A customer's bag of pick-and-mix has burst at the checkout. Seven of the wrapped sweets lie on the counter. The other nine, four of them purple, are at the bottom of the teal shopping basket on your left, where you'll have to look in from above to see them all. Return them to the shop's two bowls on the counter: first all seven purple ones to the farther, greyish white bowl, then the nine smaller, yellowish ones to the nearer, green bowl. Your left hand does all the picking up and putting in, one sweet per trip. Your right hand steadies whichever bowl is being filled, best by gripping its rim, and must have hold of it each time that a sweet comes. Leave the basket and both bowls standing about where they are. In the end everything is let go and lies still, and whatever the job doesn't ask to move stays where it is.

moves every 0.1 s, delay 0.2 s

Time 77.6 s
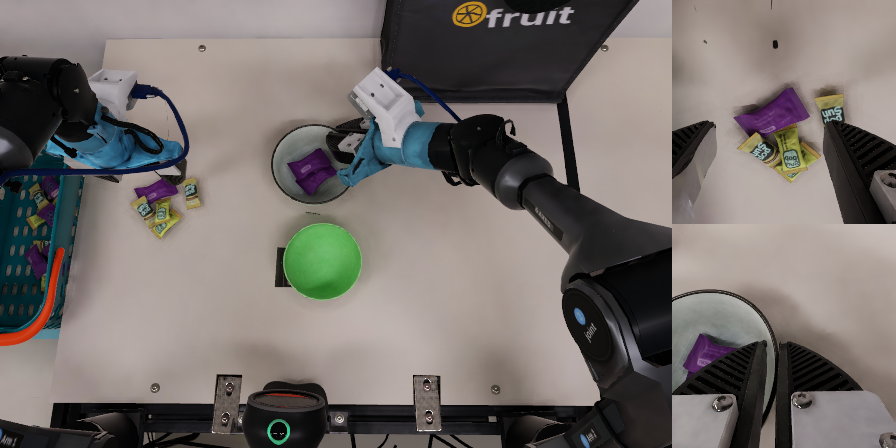C574 R497666335435565539563518576007 L427666318500600504600500501071

L498528499497481499500
L498524500499492500500
L498519500500496500500
L498512500
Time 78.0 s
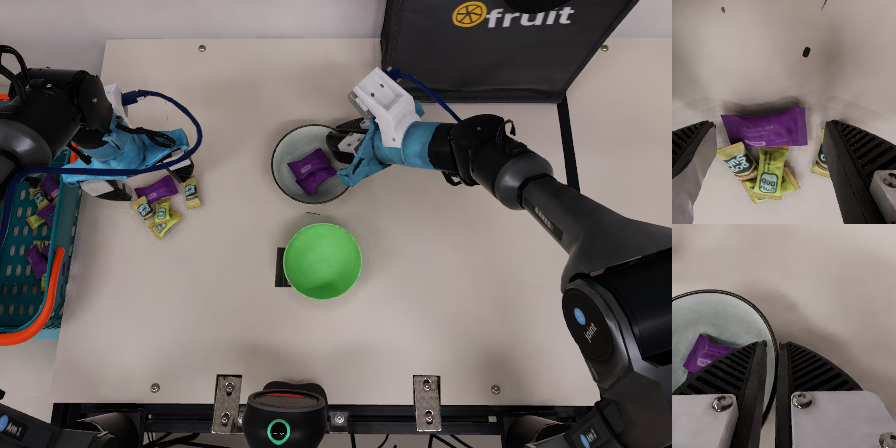C574 R497666335435565539563518576007 L427674318500600500594500535071

L497507500
L497505499
L498504499
L498504498
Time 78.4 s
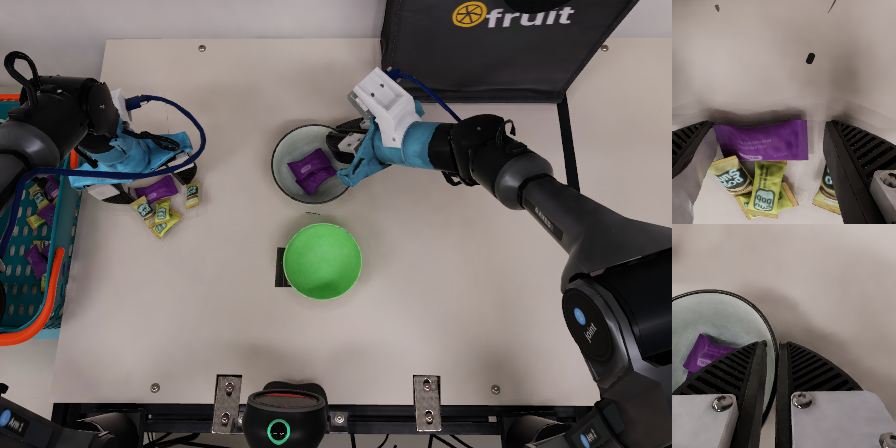C574 R497666335435565539563518576007 L427677318499600500593500537071

L497504498
L498503499
L499502499
L499502499500500500460
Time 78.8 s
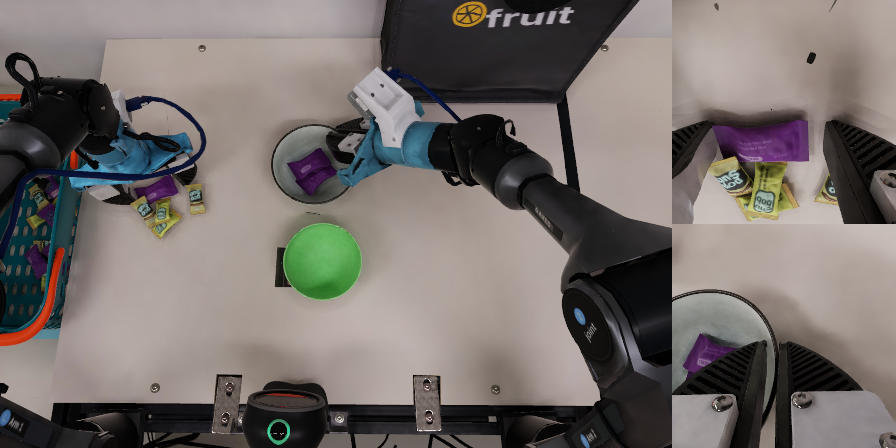C574 R497666335435565539563518576007 L427678318499600500593500537071

L499502499500500500460
L499502498499500500460
L499502498499500500460
L499502498499500500460
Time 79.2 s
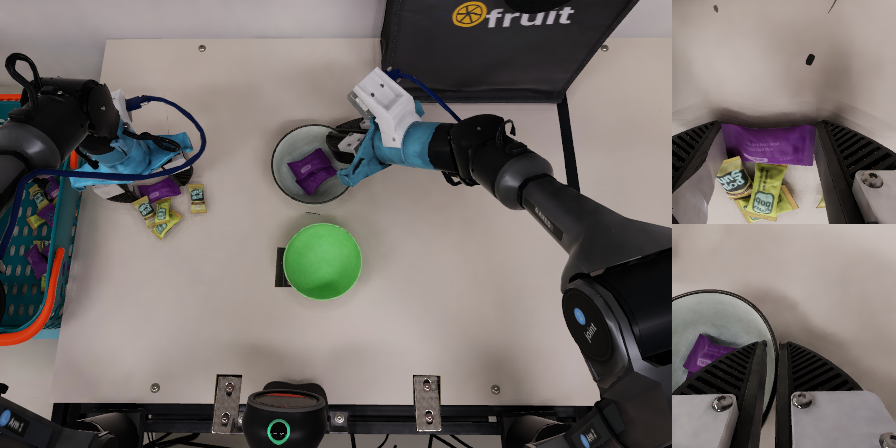C574 R497666335435565539563518576007 L427678318500600501593500537058

L499502498
L499502498
L499502498
L499501498
L499501499
L499501499
L499501499
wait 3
L504491499503508499490
L509480499506515498490
L528465501512530495490
L546449507518541492490
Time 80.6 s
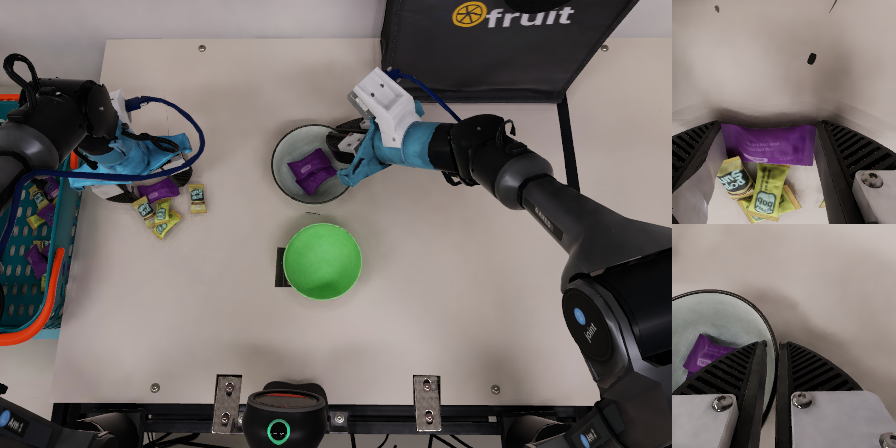C574 R497666335435565539563518576007 L427677317500600501594500534058

L568443512522550489490
L582445513524553488490
L589450512524553489490
L591452513524551489490
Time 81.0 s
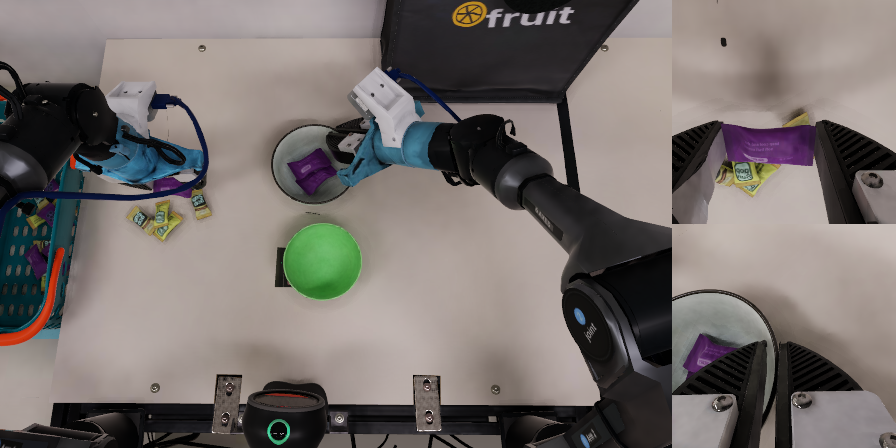C574 R497666335435565539563518576007 L440667317511599511599490489058

L592456514525550488490
L593461513524549488490
L583482512520540490490
L572500510515531492490
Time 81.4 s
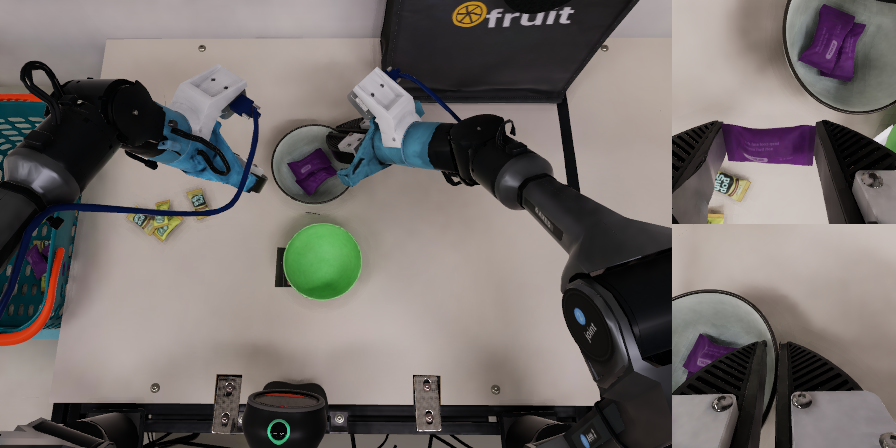C574 R497666335435565539563518576007 L467657319532593518575488435058

L550514508506512495490
L533520507500497497490
L520510506498489497490
L512501507498486497490
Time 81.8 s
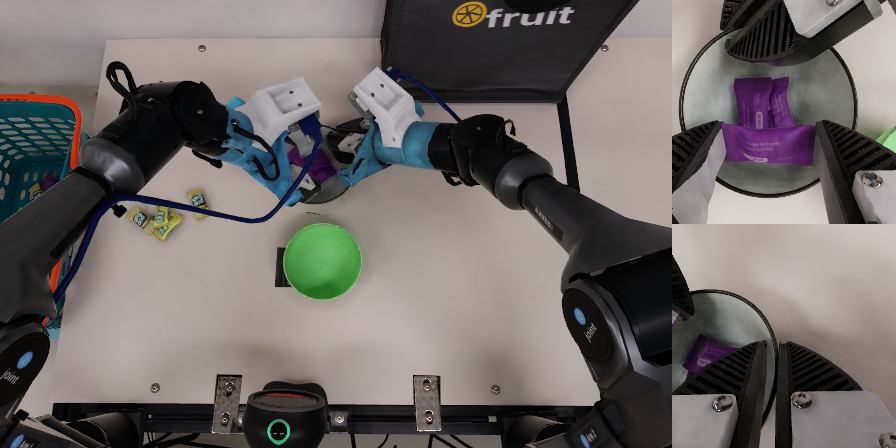C574 R497666335435565539563517576007 L486662320542589515550491414058

L506497506499490497490
L504496505500494498490
L503496504501497499490
L502496504
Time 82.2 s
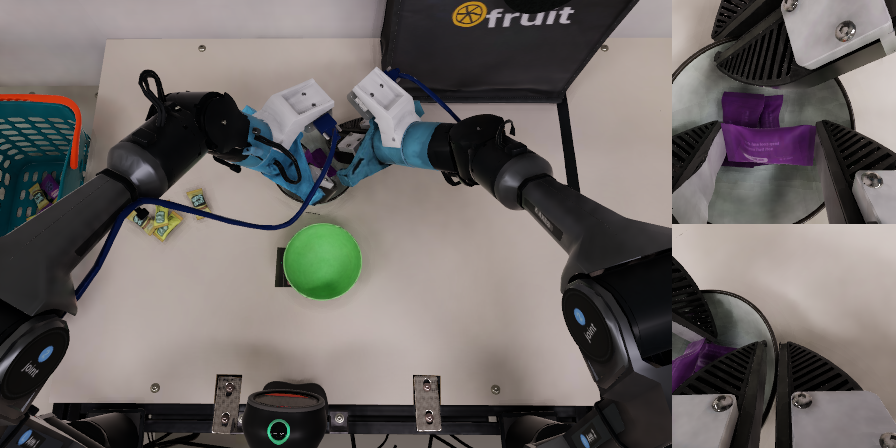C574 R497666335435565539563517576007 L490665321543589517559487420058

L502496503
L502496503
L502496503
L502497503
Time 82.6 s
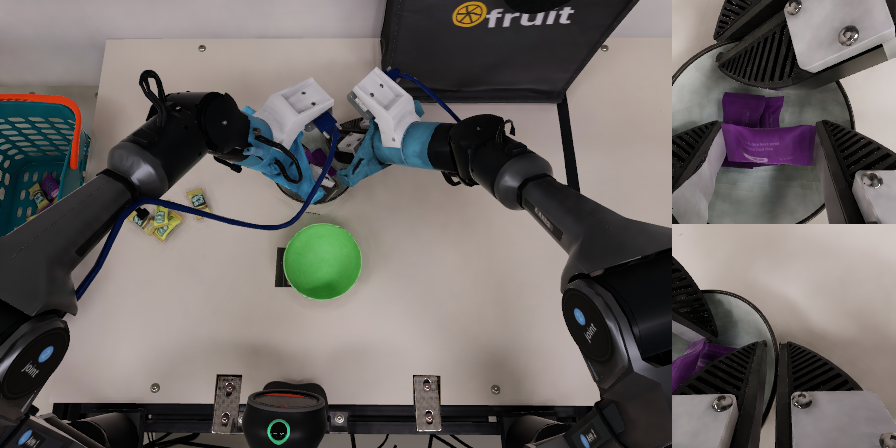C574 R497666335435565539563517576007 L490665321543589517560486421058

L502497502
L501497502
L501497502
L501497502
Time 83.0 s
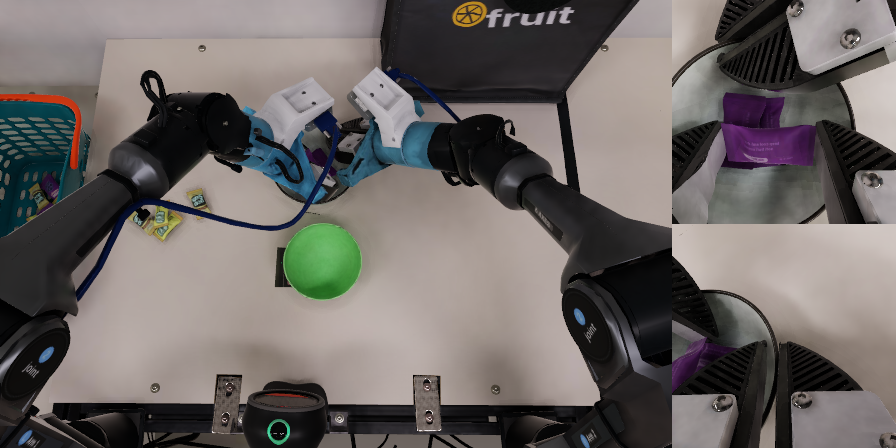C574 R497666335435565539563517576007 L490665321542589518561487422058

L501497502
L501497502
L501498502
L501498502
L501498501
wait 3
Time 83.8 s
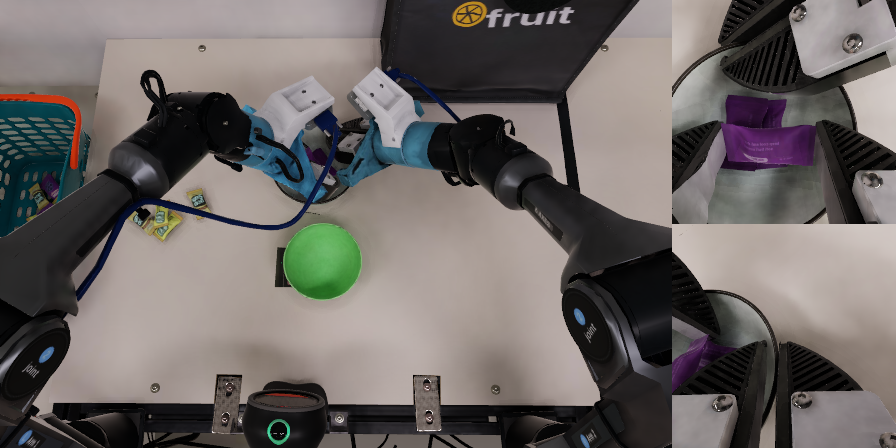C574 R497666335435565539563517576007 L490664322542589519561487422058

L500499500500500500514
L500499500500500500507
L500499499499500500505
hold
hold
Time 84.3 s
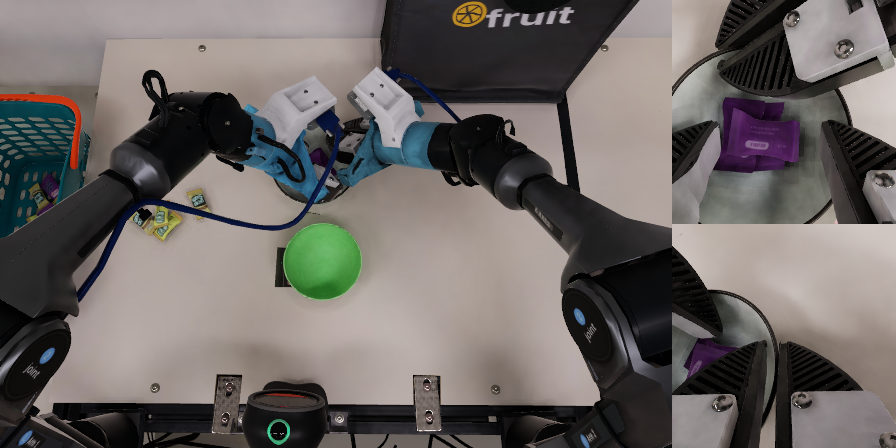C574 R497666335435565539563517575007 L491664322543588519561487422065

L499501498
L498494497500506498500
L497488495501512496500
L489472491502513495500
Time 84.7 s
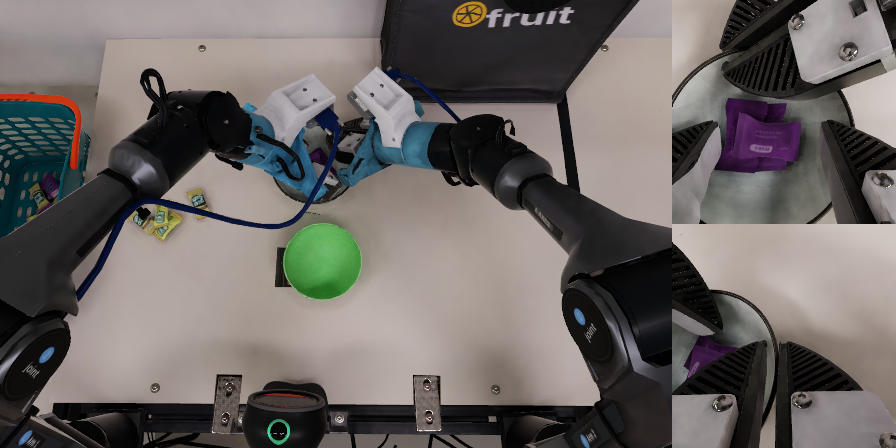C574 R497666335435565539563517575007 L491664322543588519561487421065

L483457488503512493500
L464456484502502495500
L449463481502495498500
L434479480500486502500
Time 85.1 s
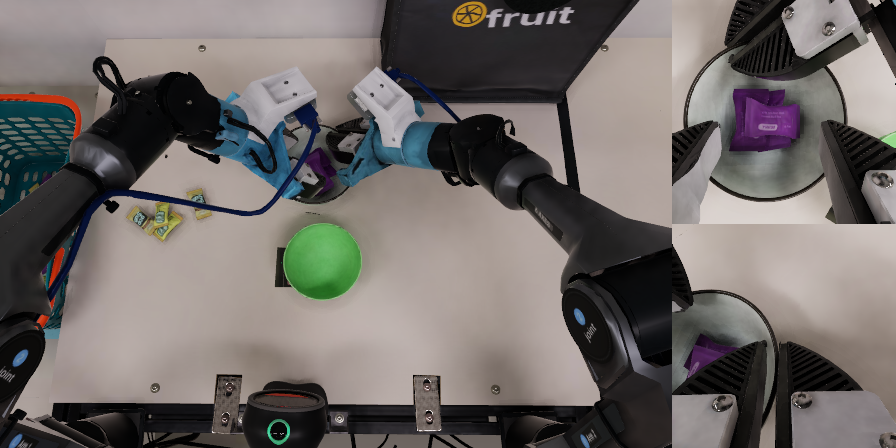C574 R497666335435565539563517575007 L485656321548586515551486415065

L427490481498482504500
L422496482498479506500
L421499482498478506500
L421500482498477506500
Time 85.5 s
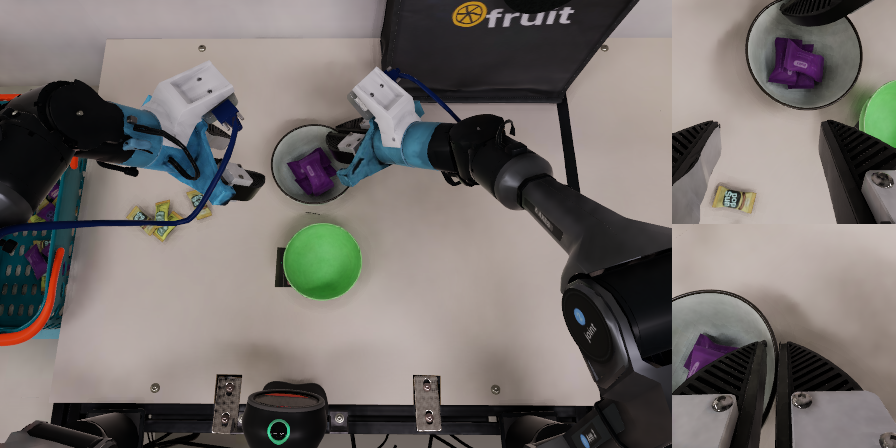C574 R497666335435565539563517575007 L463648316544587524564489424065

L421501482498477506500
L422502482498477507500
L422503482497477507500
L422503482497476506500
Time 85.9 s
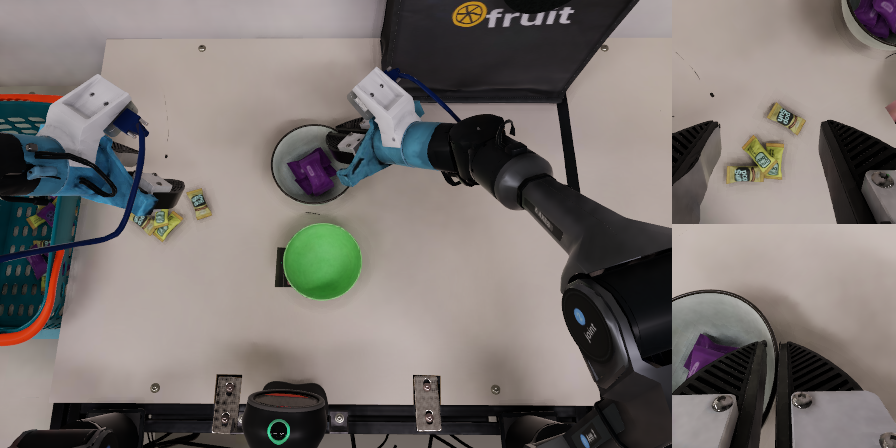C574 R497666335435565539563517576007 L435647312529590533583494445065

L422503482497476506500
L423503482497476506500
L423503483497477506500
L426503484498478505500
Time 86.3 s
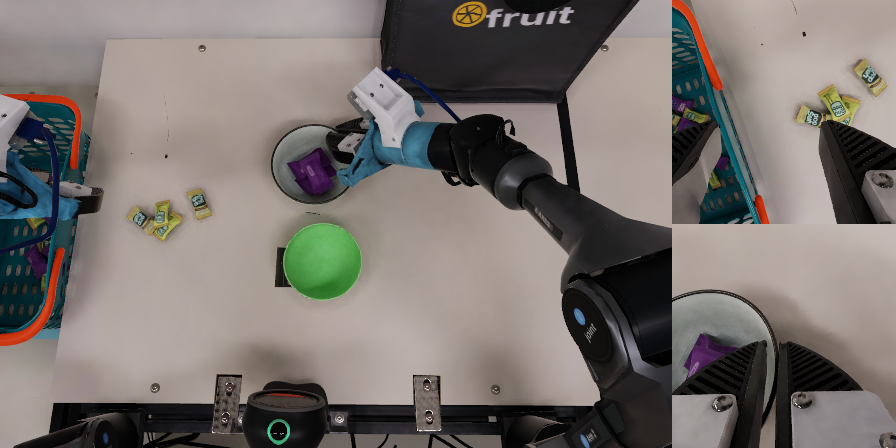C574 R497666335435565539563517576007 L407648307511592537596500471065

L428502487498479505500
L439502491499482504500
L447501494500484504500
L461500497500489503500
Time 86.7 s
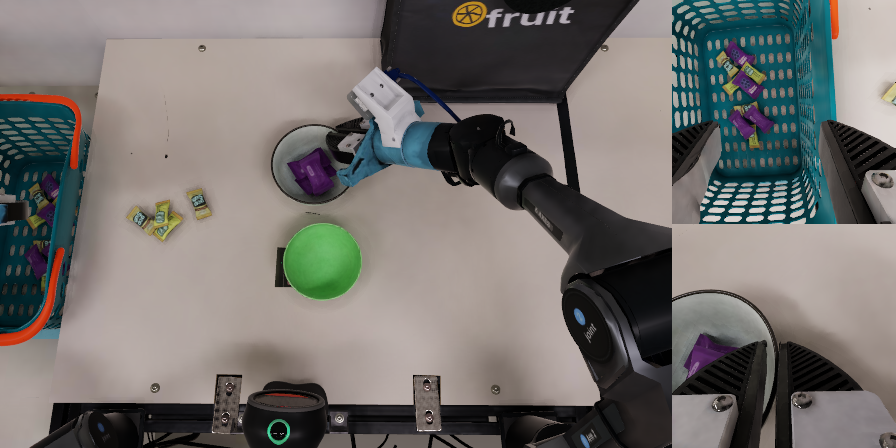C574 R497666335435565539563517576007 L382649301496594535600505496065

L472500499500492502500
L485500501501496502500
L493500502
L498500503
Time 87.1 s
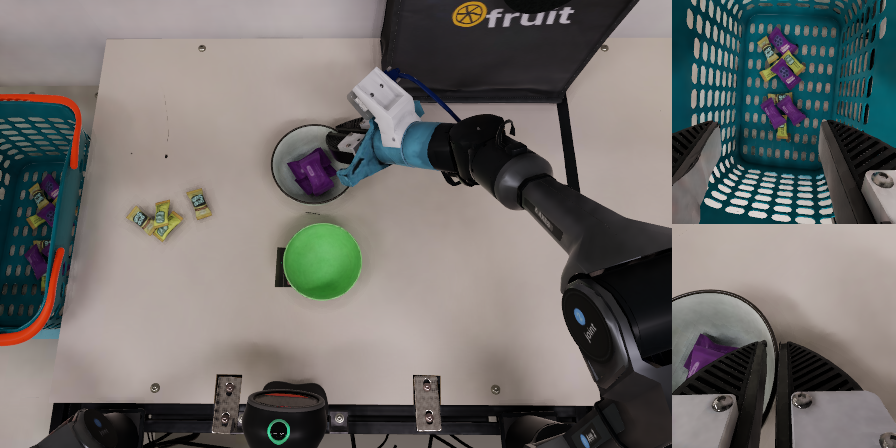C574 R497666335435565539563517576007 L369649299489594533599508509065

L499500503
L500500503
L500500503
L500500502
hold
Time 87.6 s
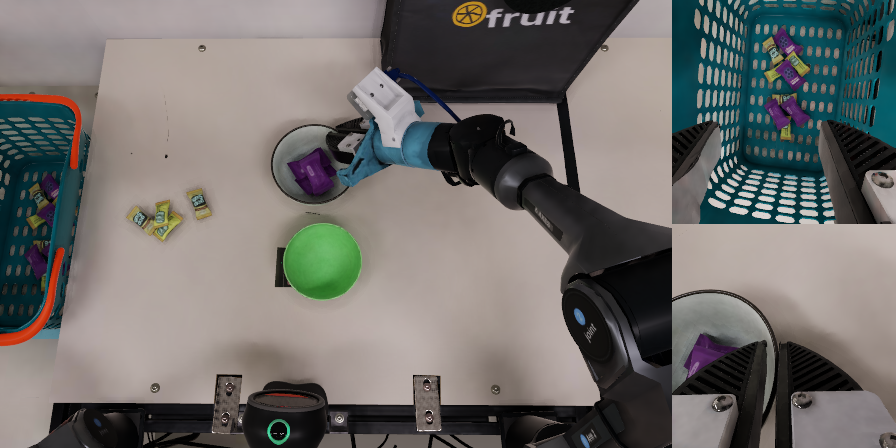C574 R497666335435565539563517576007 L368649299488594533599509510065

hold
hold
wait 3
L500511507499496498475
L499521513498492497475
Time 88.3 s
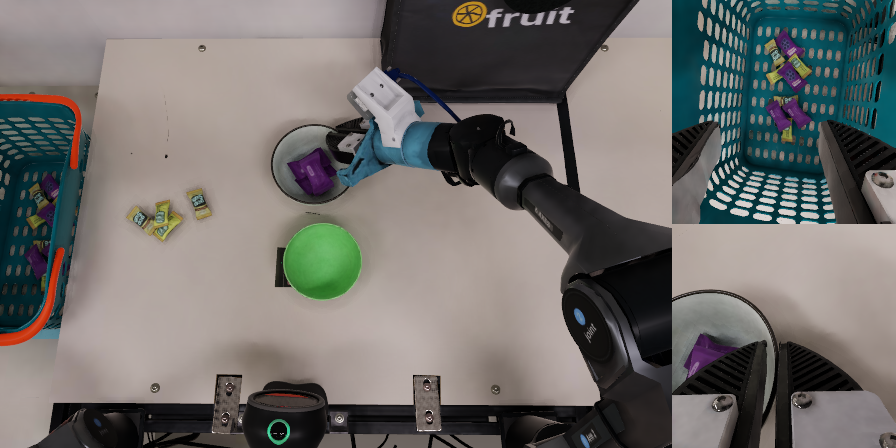C574 R497666335435565539563517576007 L368649300488593534599509510065

L497541526496483494486
L495554536495476493500
L493563543495471493500
L492565546496469494500
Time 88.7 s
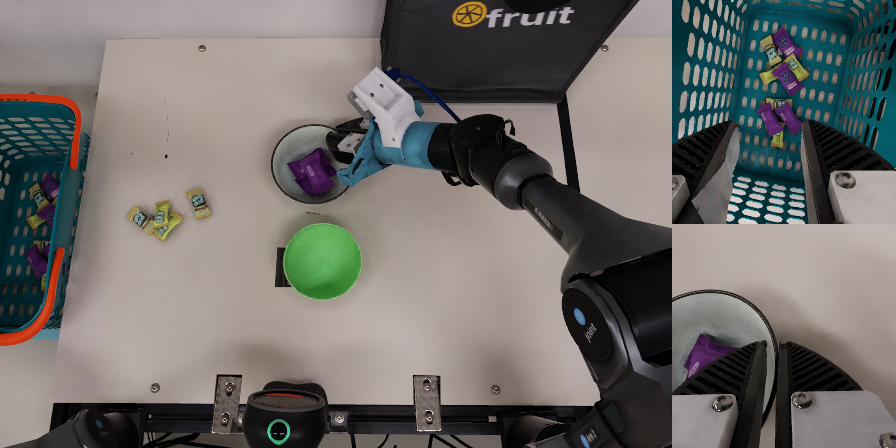C574 R497666335435565539563517576007 L368659305489595528598505522040

L492564546497469496500
L492562545498470497500
L493553539499474498500
L494544533500477499500
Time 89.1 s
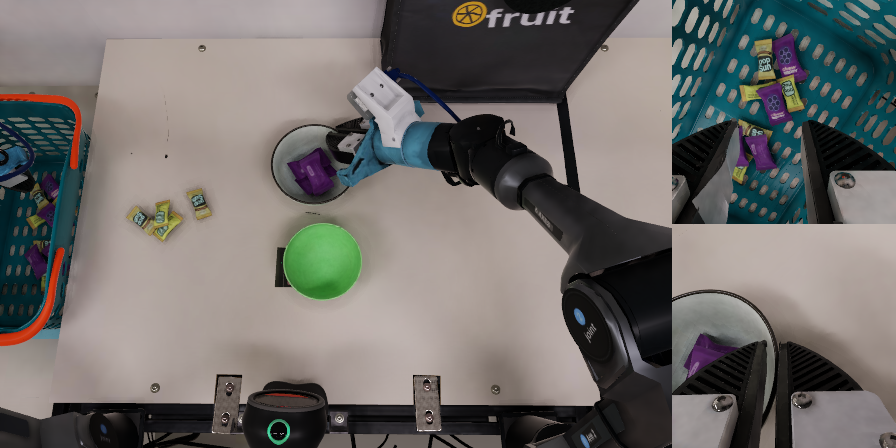C574 R497666335435565539563517576007 L367683319488598517585501553040

L494530524500483499500
L495519518501488500500
L496507511501494500500
L497501506
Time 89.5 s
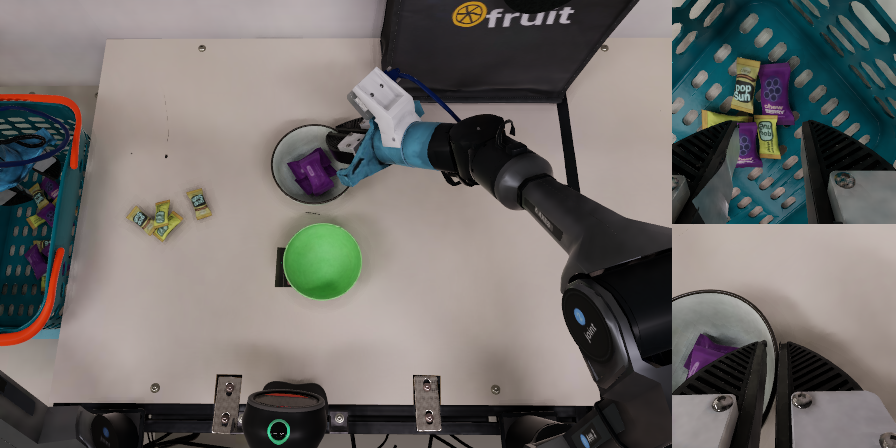C574 R497666335435565539563517576007 L366699328487598512569501572040

L497497504
L498496502
L498497501
L498497501
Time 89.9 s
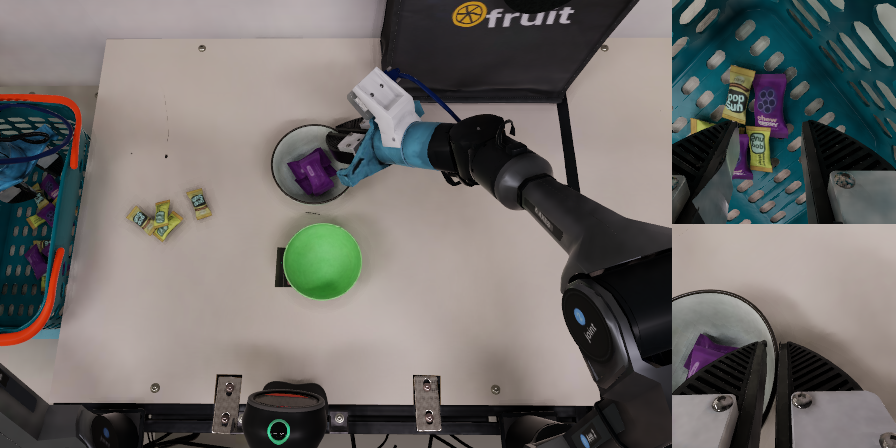C574 R497666335435565539563517576007 L365701330487598512566500575040

L499497501
L499498500
hold
hold
hold
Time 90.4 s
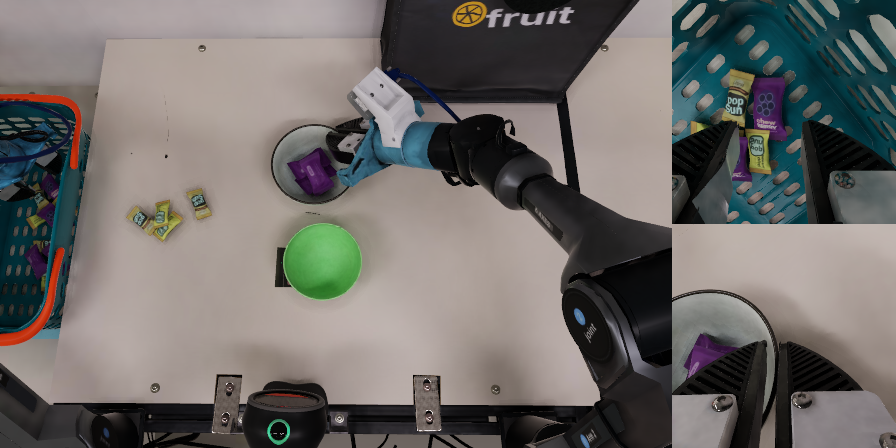C574 R497666335435565539563517576007 L365700331486598512566500575040

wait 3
L498507500
L496515500
L495525501
L494531502
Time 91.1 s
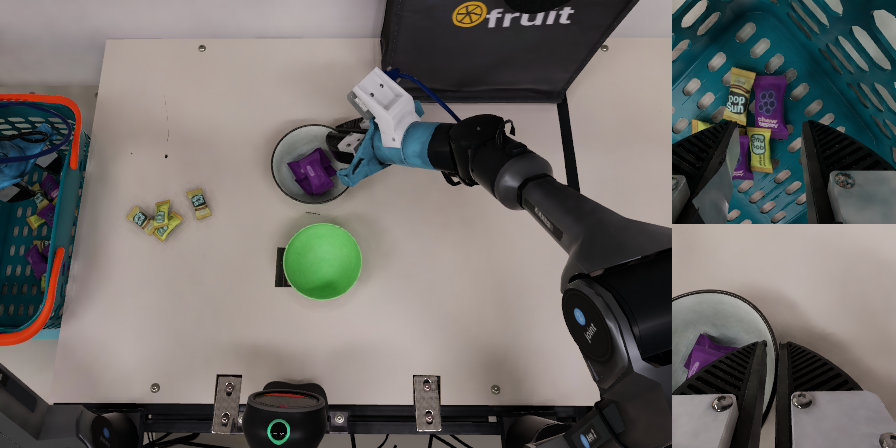C574 R497666335435565539563517576007 L365701330486598512566500575040

L494530503
L494525504
L494519504
L495514505
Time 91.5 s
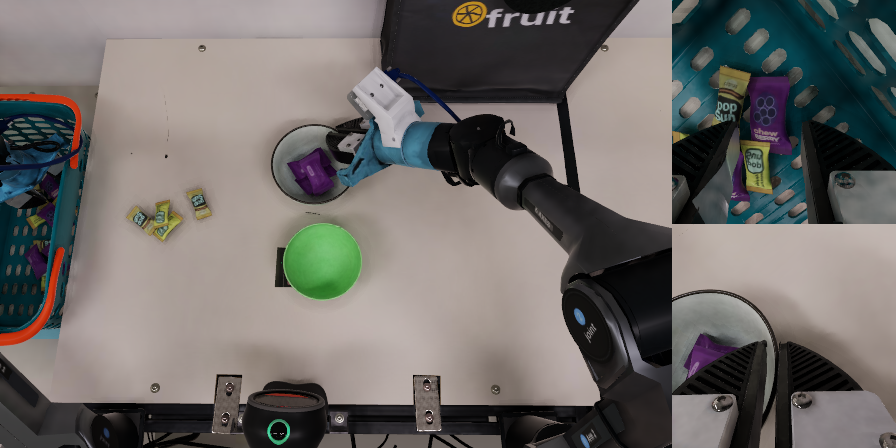C574 R497666335435565539563517576007 L365710330487599510567501575040

L496509504
L497505504
L497505503
L497505503
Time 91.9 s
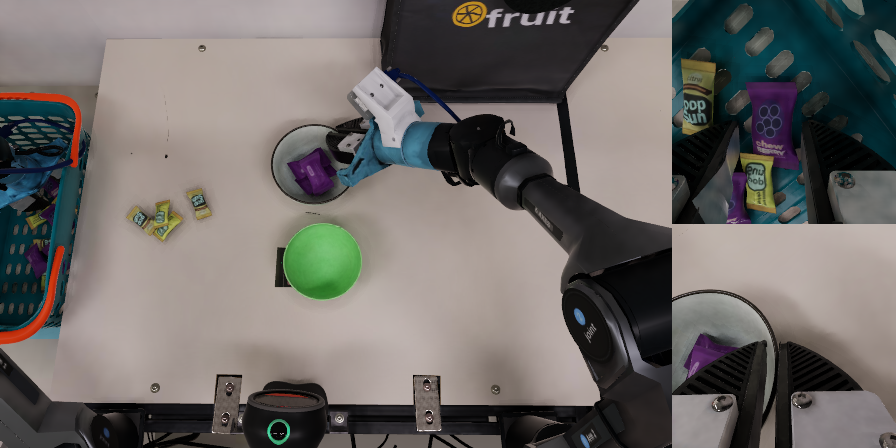C574 R497666335435565539563517576007 L364713330487599510566501575040

L497505503
L497505503
L498504502
L499504502
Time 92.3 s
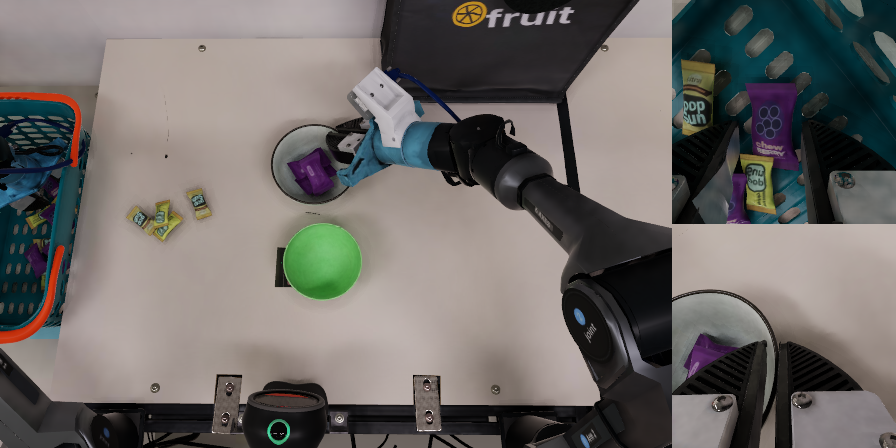C574 R497666335435565539563517576007 L364713330487599511566501575040

L499504501
L499504500500500501460
L500504500500500501460
L501504499500500500471
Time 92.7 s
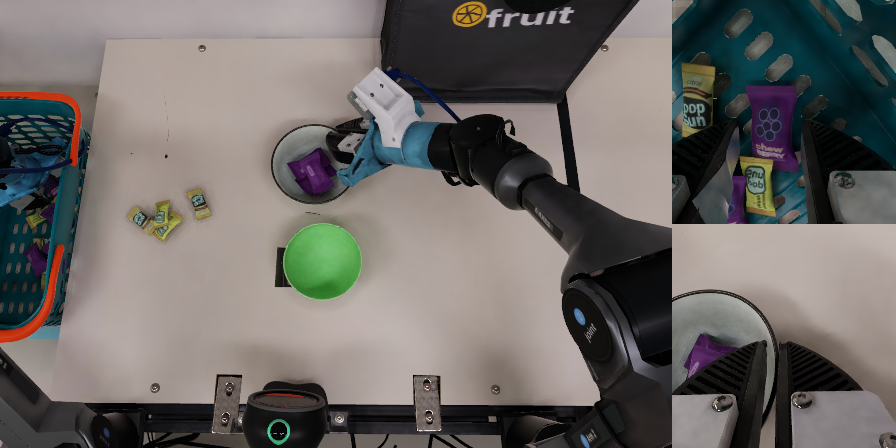C574 R497666335435565539563517576007 L363713331486598512566500575035

L502504499500500500471
L502504499500501500471
L502504499
L502504499
L502504499
L502504498
L502504499
L502504498
L502504498
L502504498
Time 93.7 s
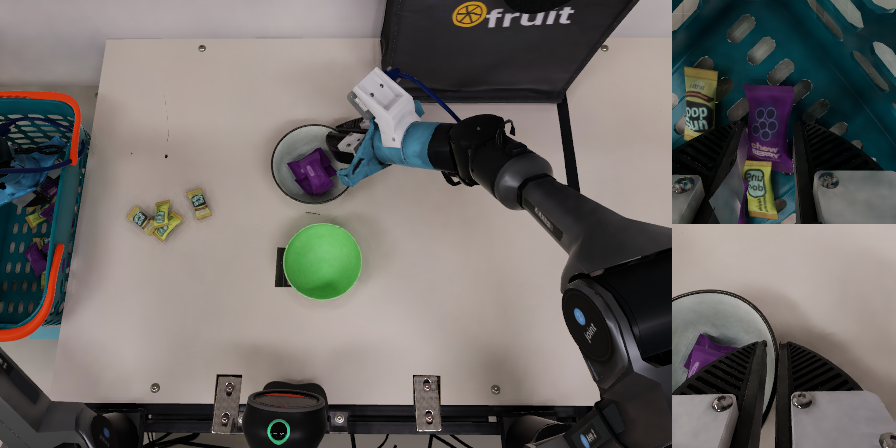C574 R497666335435565539563517576007 L363713332485598512566500575029

L502504498499500499514
L503504497499500499510
L503503497499500500507
L502503496
L503503497
L503503497
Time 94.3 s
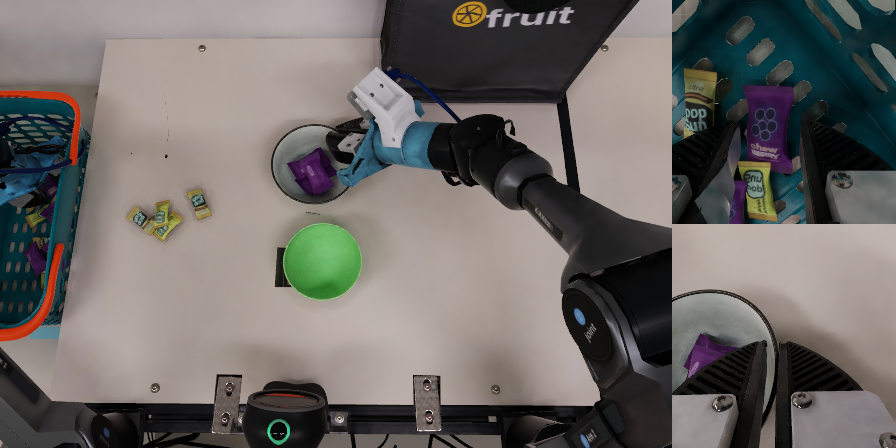C574 R497666335435565539563517576007 L362713332485598513566500575038

L503503497
L503503496
L503503496
L503503497
L503503497499500499462
L503503497499500499462
L503503496499500499471
L503503496499500499471
L503503496499500499471
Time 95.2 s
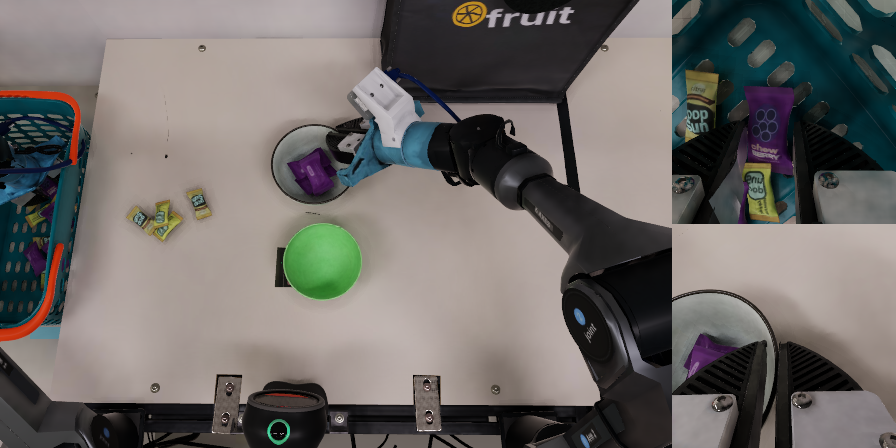C574 R497666335435565539563517576007 L362713332484598513566501575029

L503503496
L503503496
L503503497
L503503497
L503503497
L503503497
L503503497
L503503497
L504493496
L505483495
L506471494
L506459495
L504456499
L503460501
L502472501
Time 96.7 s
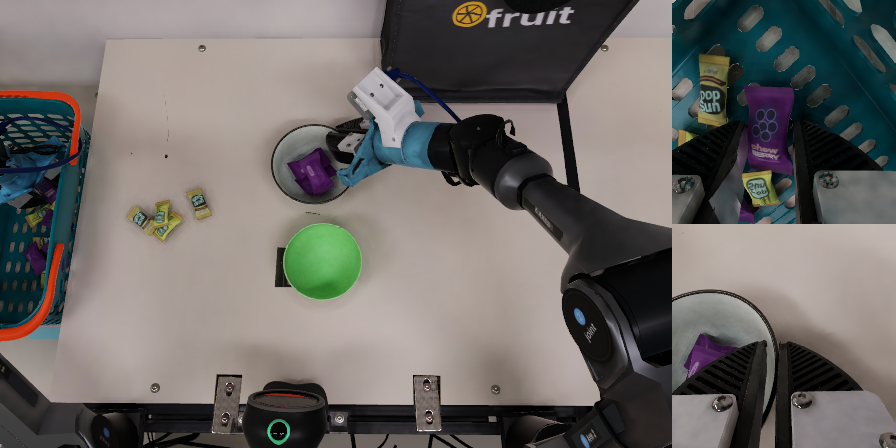C574 R497666335435565539563517576007 L363708330485598511566501575029

L503481500
L503486500
L502486501
L502486501
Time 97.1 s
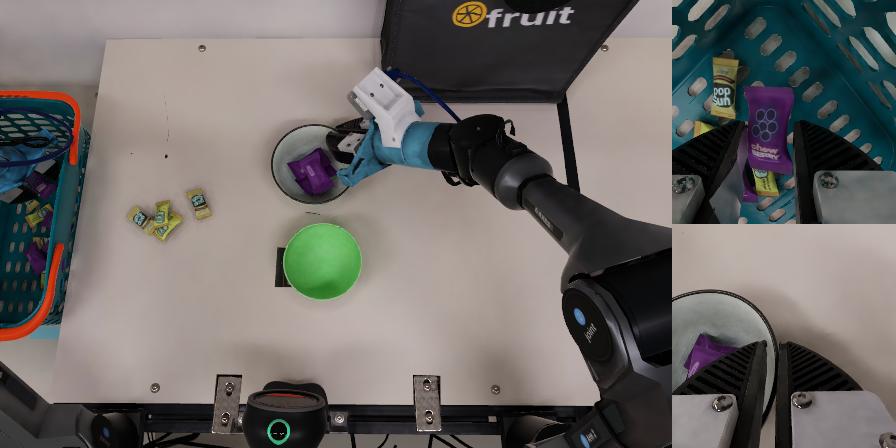C574 R497666335435565539563517576007 L363703330485598512566501575029

L502486501
L501488501
L501492501
L500496501
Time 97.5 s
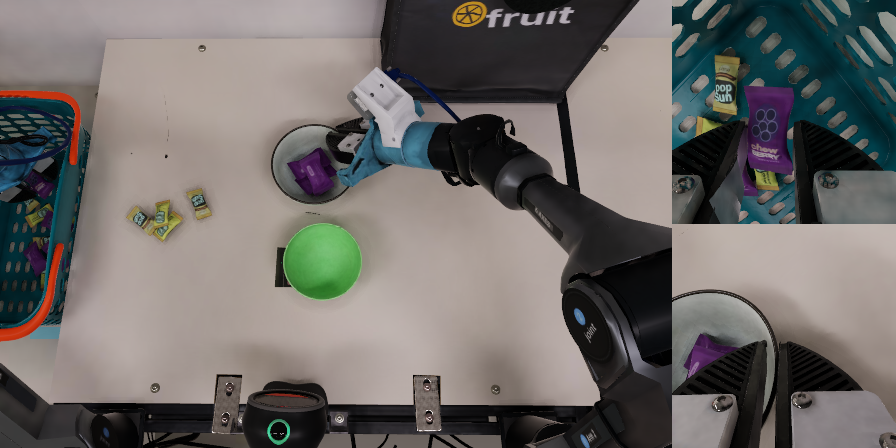C574 R497666335435565539563517576007 L364701330485598512566501575029

hold
hold
hold
hold
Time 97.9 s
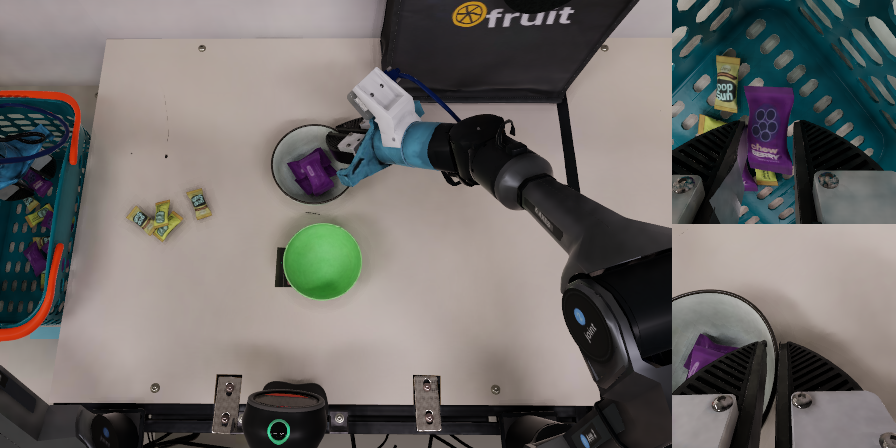C574 R497666335435565539563517576007 L364700330485598512566501575029

L504488500500503501490
L508477500500506501490
L518454499500512502490
L525437497500517502490
L533428495500521502490
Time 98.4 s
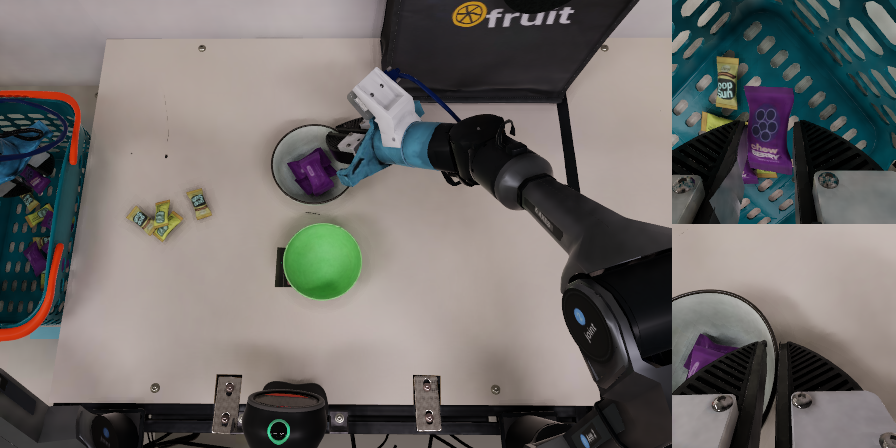C574 R497666335435565539563517576007 L365695330485598513569501572029

L537425494501522503490
L545429493501523502490
L550433492501524502490
L561445493501524501490
